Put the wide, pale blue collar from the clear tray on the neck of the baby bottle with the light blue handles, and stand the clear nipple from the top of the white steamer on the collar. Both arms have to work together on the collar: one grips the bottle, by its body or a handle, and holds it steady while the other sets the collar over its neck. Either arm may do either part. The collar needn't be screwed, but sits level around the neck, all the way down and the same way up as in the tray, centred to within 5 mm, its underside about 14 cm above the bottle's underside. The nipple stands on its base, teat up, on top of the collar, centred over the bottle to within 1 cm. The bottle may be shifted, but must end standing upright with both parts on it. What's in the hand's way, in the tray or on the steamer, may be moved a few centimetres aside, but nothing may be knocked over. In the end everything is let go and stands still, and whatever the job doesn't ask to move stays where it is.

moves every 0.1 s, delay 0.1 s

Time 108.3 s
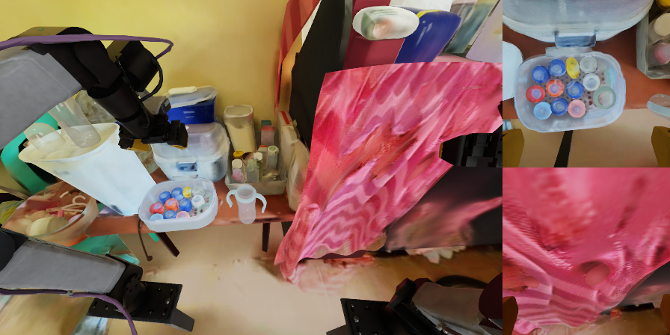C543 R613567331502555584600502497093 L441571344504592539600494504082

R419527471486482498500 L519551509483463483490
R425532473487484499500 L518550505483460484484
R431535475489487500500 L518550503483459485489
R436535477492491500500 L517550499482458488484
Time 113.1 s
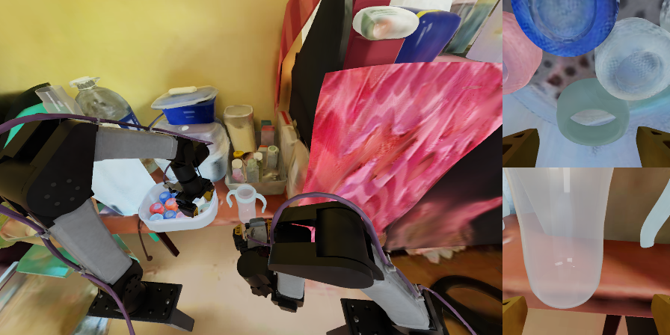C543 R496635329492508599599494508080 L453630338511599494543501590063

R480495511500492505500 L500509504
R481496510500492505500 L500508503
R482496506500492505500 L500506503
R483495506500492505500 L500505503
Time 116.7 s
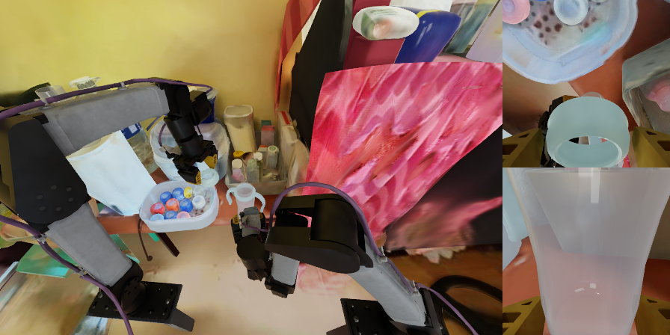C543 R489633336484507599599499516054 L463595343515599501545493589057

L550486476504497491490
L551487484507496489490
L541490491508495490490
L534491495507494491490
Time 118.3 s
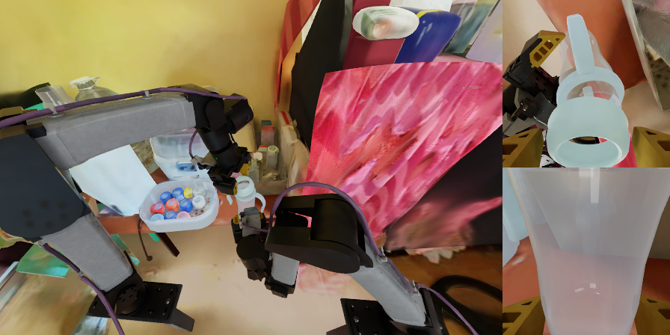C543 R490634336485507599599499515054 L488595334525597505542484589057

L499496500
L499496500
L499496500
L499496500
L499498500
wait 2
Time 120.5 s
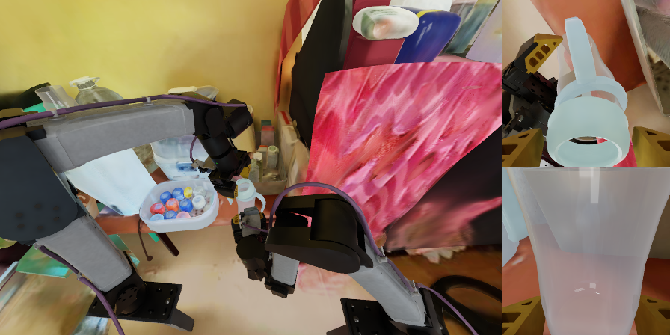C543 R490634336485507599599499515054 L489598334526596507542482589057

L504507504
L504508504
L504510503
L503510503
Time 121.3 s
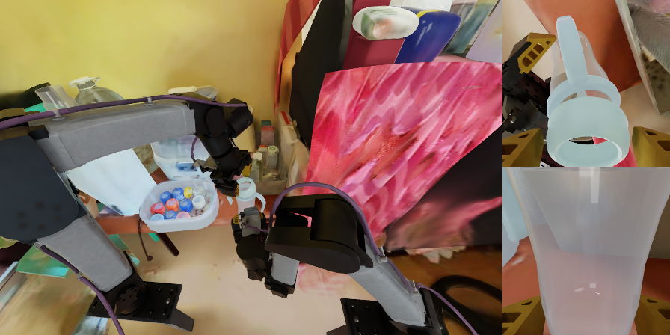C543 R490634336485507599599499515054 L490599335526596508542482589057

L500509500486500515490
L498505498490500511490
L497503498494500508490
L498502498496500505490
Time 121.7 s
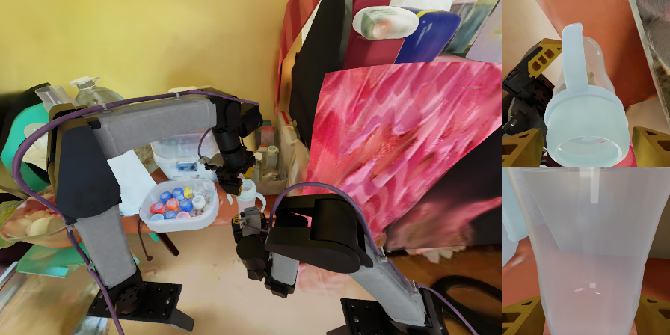C543 R490634336486507599599499515054 L490601336515599498543496590057

L499502499497500504490
L499504499497500504490
L499505499497500504490
L499504499497500503490
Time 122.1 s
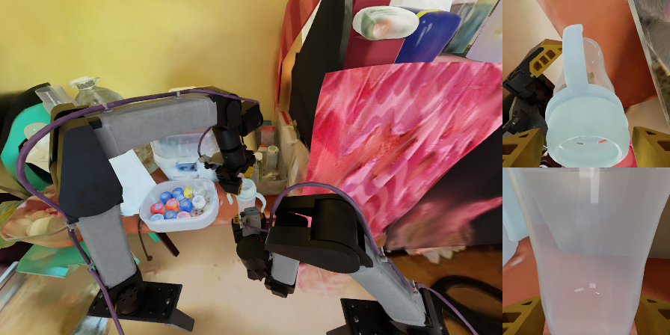C543 R490634336486507599599499515054 L490600336514599497543497590057

L499503498498500502490
hold
hold
hold
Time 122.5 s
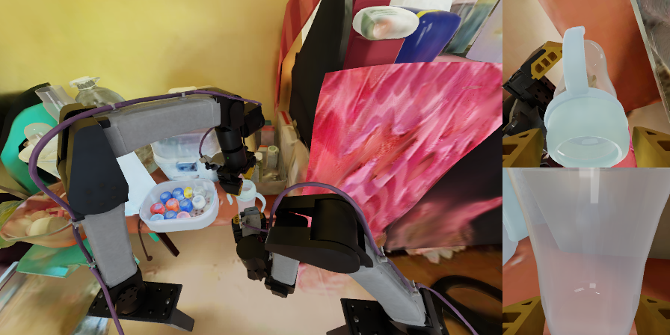C543 R490634336486507599599499515054 L490601336512599496543499590057

L499500499499500501514
L500500499499500500514
L500500500500500500511
hold
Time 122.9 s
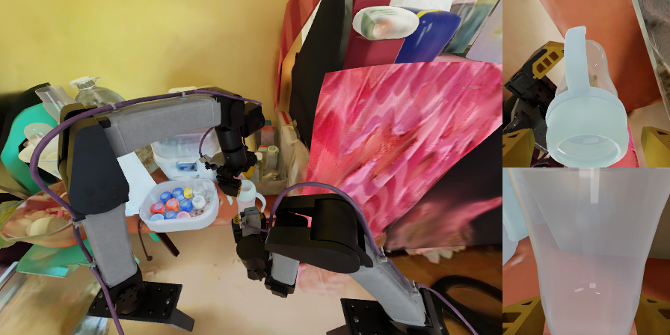C543 R490634336486507599599499515054 L490601336512599495543499590070

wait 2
L499488500
L498476500
L480466501504505501500
L460465500508511503500
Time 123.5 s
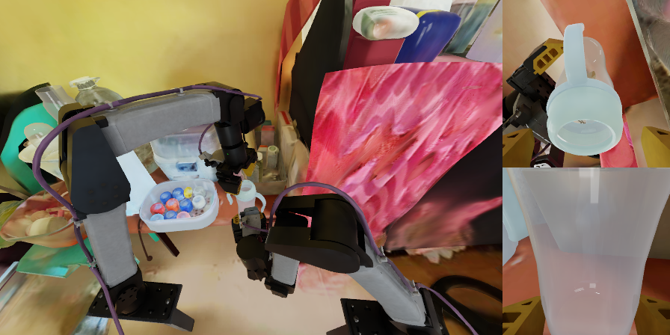C543 R490634336486507599599499515054 L490597337513599496543498590070

L434466496511517506500
L416458497516520505500
L408457494519521505500
L408461492519522506500
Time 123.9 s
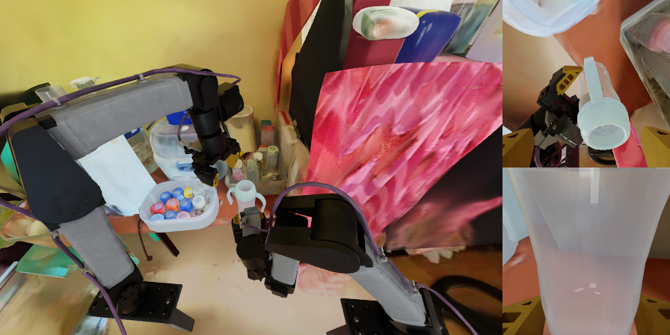C543 R490634336486507599599499515054 L473587337509599505553491584070

L411468488518522508500
L414473486518522510500
L416475481518521511500
L418475477520520511500
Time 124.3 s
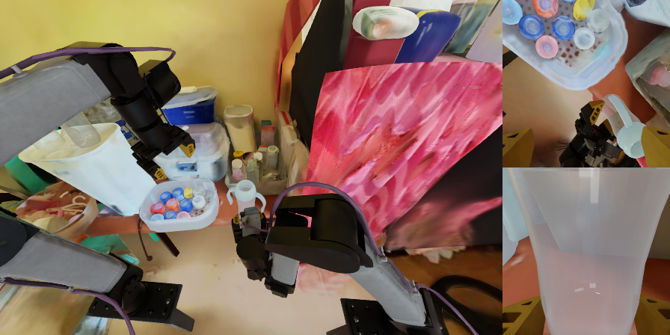C543 R490634336486507599599499515054 L445577334507597522564479574070

L420472475522520513505
L424470474524521515505
L431463482525525519500
L437459492526530523500
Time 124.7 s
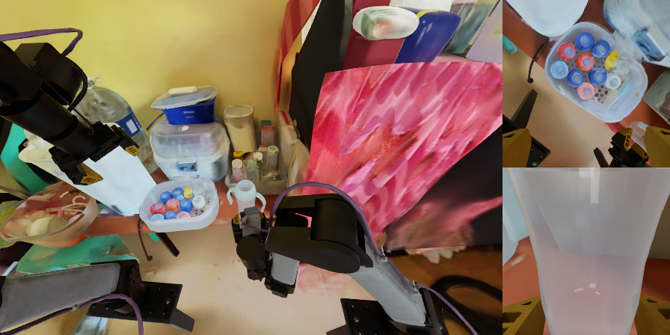C543 R490634336486507599599499515054 L415568325496591541570473566075

L439455511525536526500
L439449527527540528500
L435452540527544529500
L430461547526544528500
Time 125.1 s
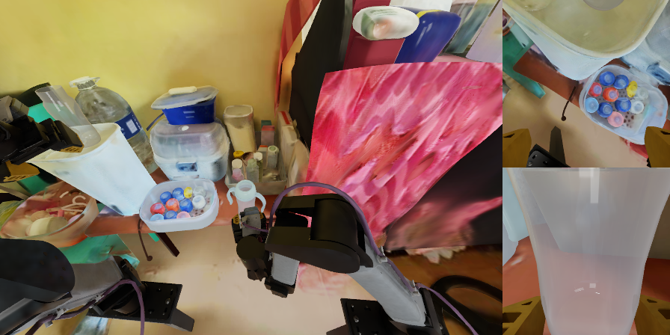C543 R490634336486507599599499515054 L393557322489582557584477550075

L428473547525543526500
L429478544526540525500
L441481537525535523505
L451483533525530521505
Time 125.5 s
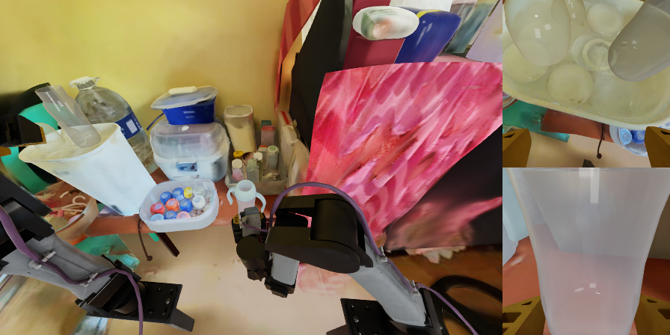C543 R490634336486507599599499515054 L367557333501573569597482518076

L466485526521524518500
L476486520519518515500
L486482514515513513500
L493480510513509511500
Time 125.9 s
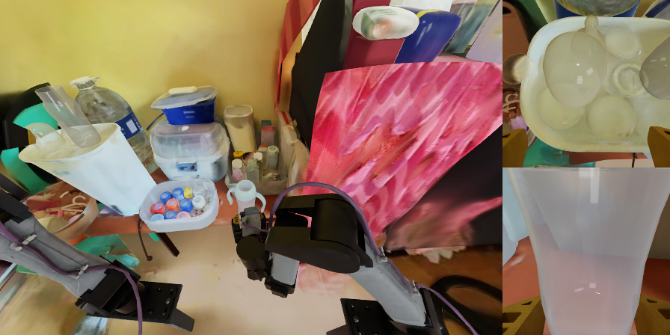C543 R490634336486507599599499515054 L356559340509565576599488498079

L495480507512506509500
L497483506510505507500
L497485505510504506500
L496485505509504506500
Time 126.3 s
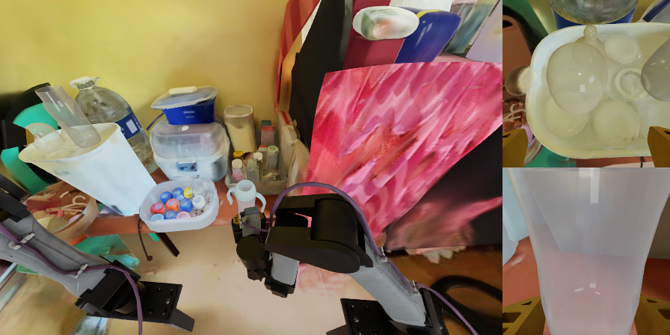C543 R490634336486507599599499515054 L355558341510562577599492494079

L497487504508503505500
L498489504506502504500
L499494503504501503500
L500496501
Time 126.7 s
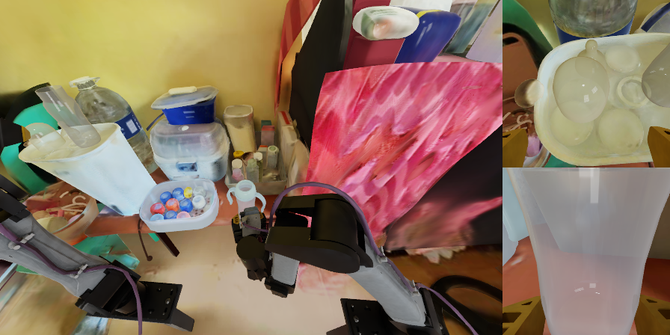C543 R490634336486507599599499515054 L354555342509558581600497491079

L501498500
L502500499
L503500498
L503501498
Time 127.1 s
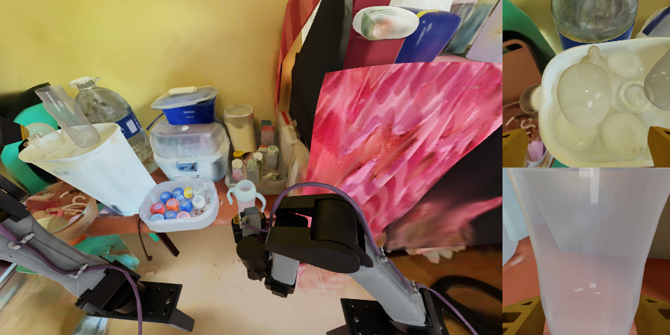C543 R490634336486507599599499515054 L353554342509556582600498490079

L503501498
L503500498
L502500498
L502500499
hold
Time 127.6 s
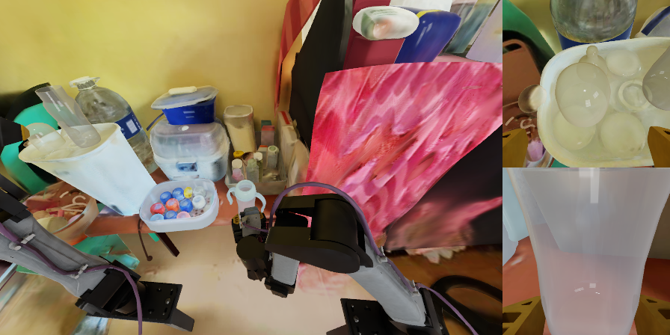C543 R490634336486507599599499515054 L354554342509556582600499490079

hold
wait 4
L497507509
L494513518
L494516523
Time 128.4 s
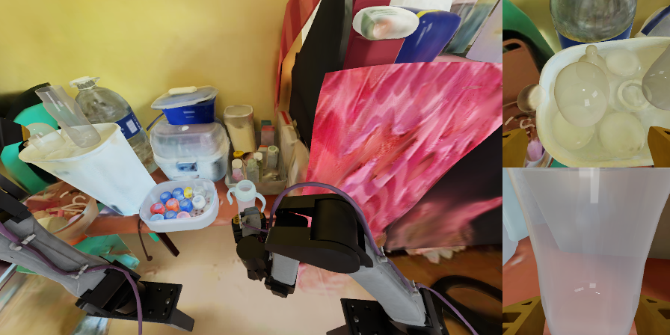C543 R490634336485507599599499515054 L354555343509556582600498491079

L495516526
L495513523
L494510520
L495506517
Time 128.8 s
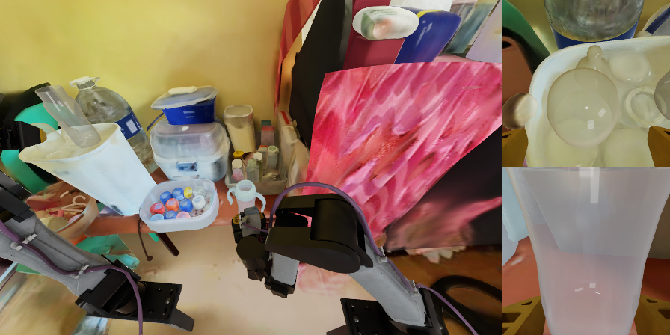C543 R490634336485507599599499515054 L354561349511557581599496490079

L496505516
L497506515
L497505515
L497502511
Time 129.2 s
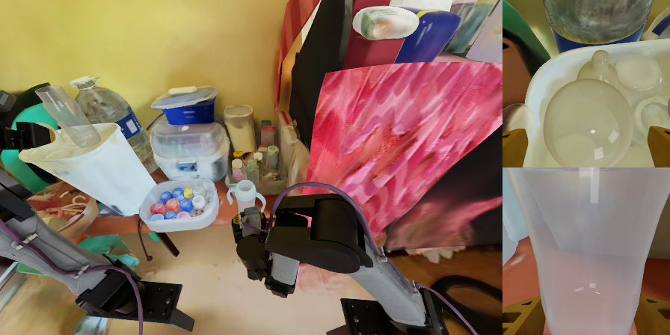C543 R490634336485507599599499515054 L354564353510557581599496490079

L497499508
L497498505500499502475
L498499503500499501475
L499499503500500501486
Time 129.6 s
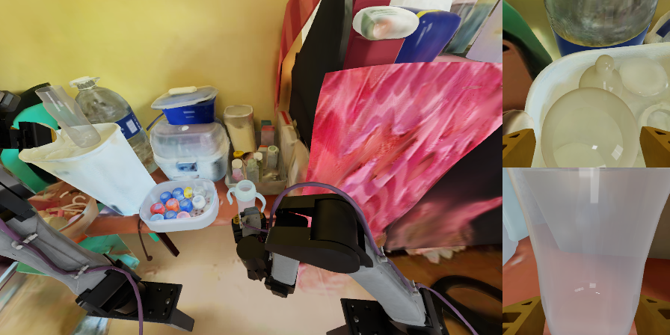C543 R490634336485507599599499515054 L353564355509557582600497491067

L499499503500500501490
L499499503500500501490
L499499502500500501490
L499492500
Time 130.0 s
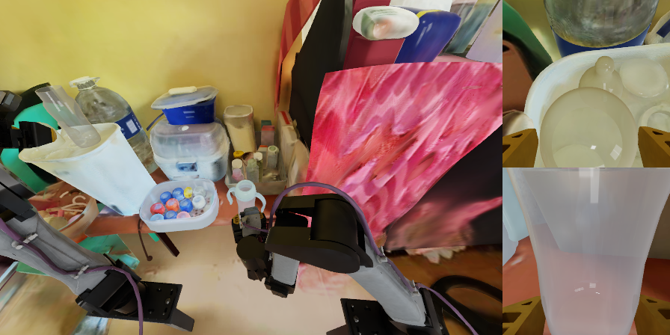C543 R490634336485507599599499515054 L353564355509557582600497491065

L500486499
L504486494
L510493488
L515501483498500497490
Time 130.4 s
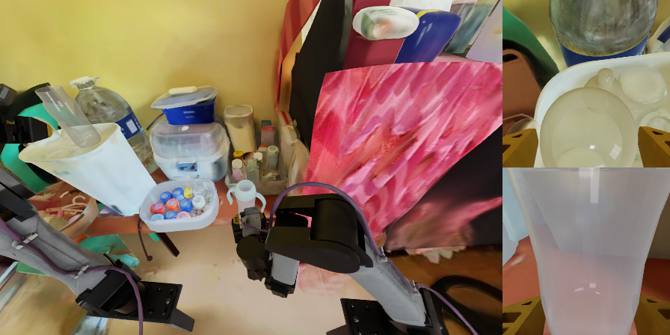C543 R490634336485507599599499515054 L353561355507556582600500491065

L519501479
L517502481
L513506483
L508507489
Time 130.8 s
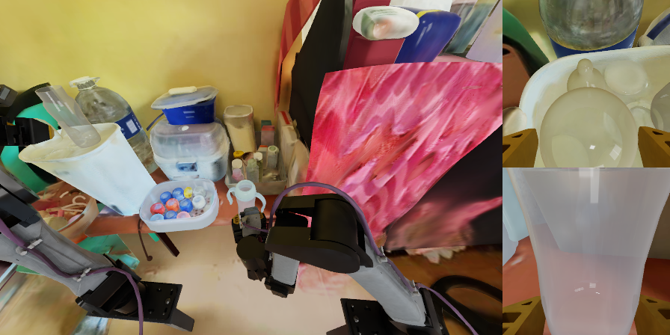C543 R490634336485507599599499515054 L358560352507557582600499492065

L505507492
L503505495
L503507495
L503509495
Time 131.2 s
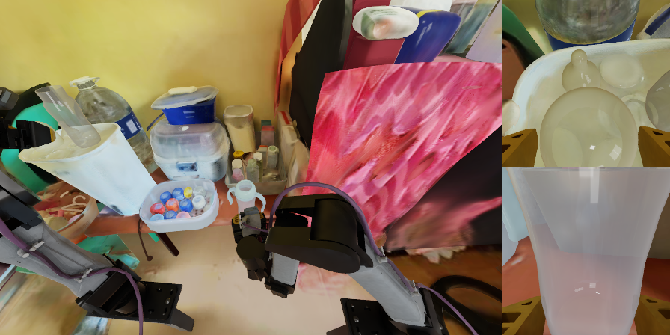C543 R490634336485507599599499515054 L359562351508558581600498492065

L502507495
L501502496
L500499496502502502490
L500499496502502502490
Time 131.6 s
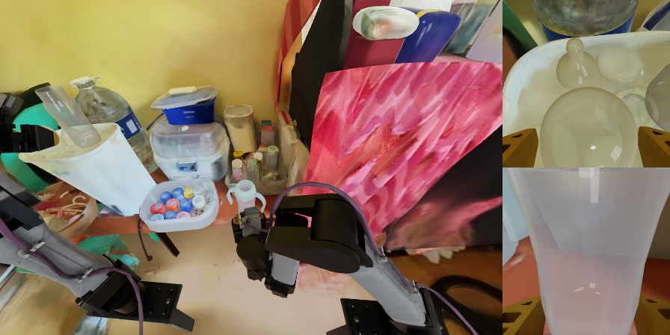C543 R490634336485507599599499515054 L359564350509558581600496492065

L500499496
L501500497
L501499498
L502499499
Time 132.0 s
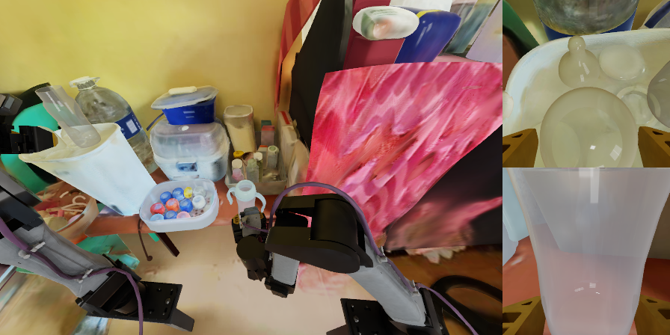C543 R490634336485507599599499515054 L359564349508558581600498492065

hold
hold
hold
hold
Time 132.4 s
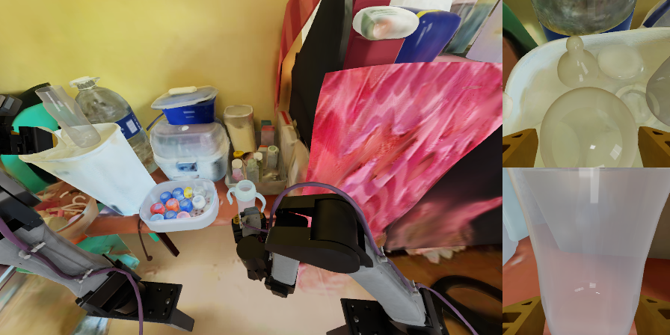C543 R490634336485507599599499515054 L359564349509557582600498490065

hold
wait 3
L500502500
L500504500
L500503500
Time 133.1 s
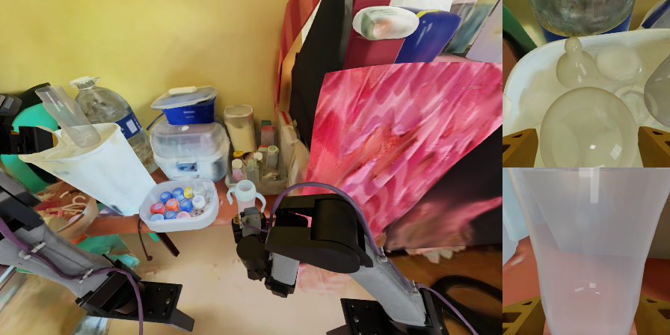C543 R490634336485507599599499515054 L359564349509557582599498490065

hold
L499502500499499500518
L499502500499499500518
L499502500500499500514
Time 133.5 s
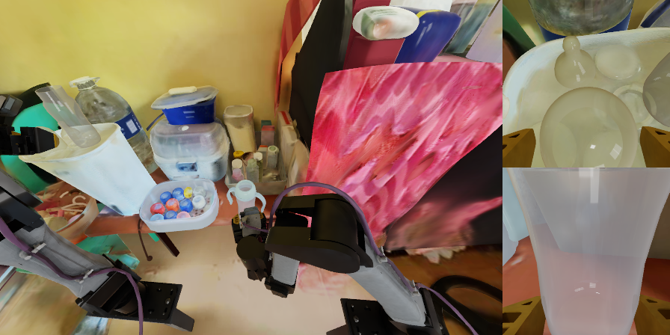C543 R490634336485507599599499515054 L360564349509557582599498490075

L498501500
hold
L498499501
L498490497
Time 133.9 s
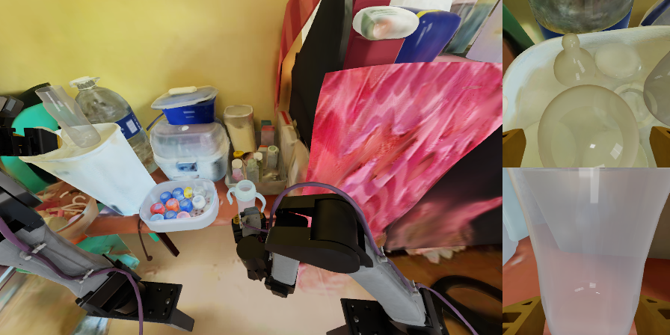C543 R490634336485507599599499515054 L360565349509557582599498490082

L499481493
L499470490499499500500
L500464489
L502471493496499497500
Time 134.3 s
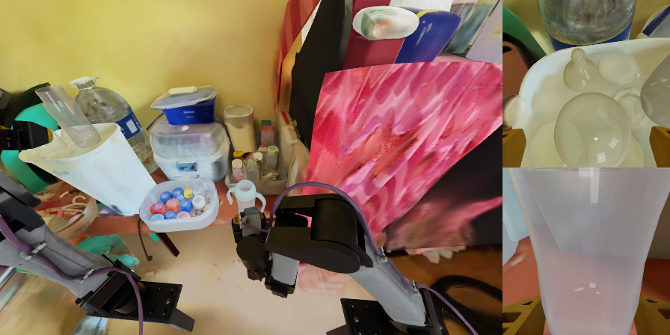C543 R490634336485507599599499515054 L359557347505555583600502492082

L502483497493499494500
L502496502491498492495
L500503505490496492495
L500509509489495492480
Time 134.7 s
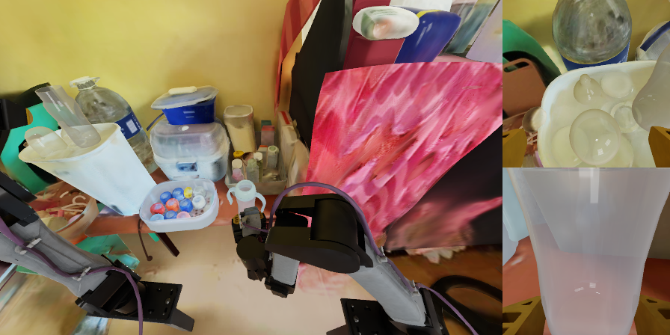C543 R490634336485507599599499515054 L358545346502555583600505494079

L500512513488495492483
L498515516487494493473
L496519516485494494481
L495522517484493494472
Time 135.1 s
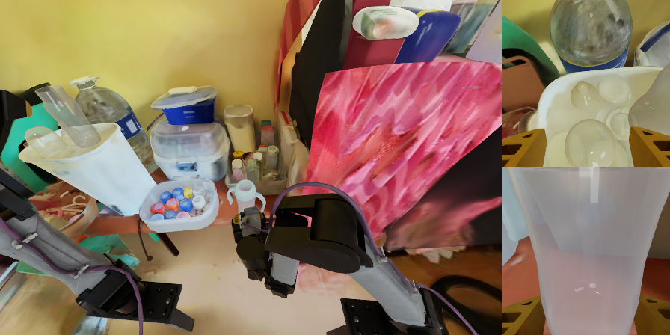C543 R490634336485507599599499515054 L360544351502560580600503495048

L494523518484493495482
L493527519484493495488
L492530518484492495500
L491530515484492495500
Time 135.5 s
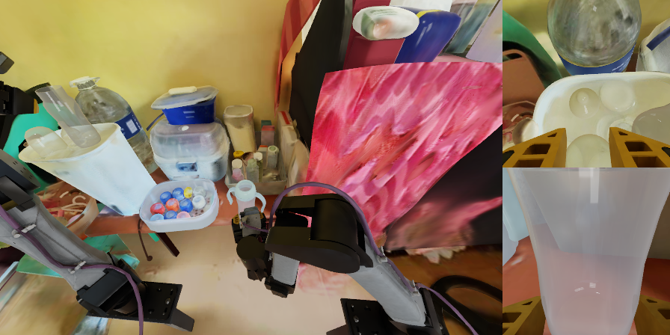C543 R490634336485507599599499515054 L360547357500568573600502498024

L492528513485492496500
L493524509487494496500
L495522505489495496500
L496519502491496497500
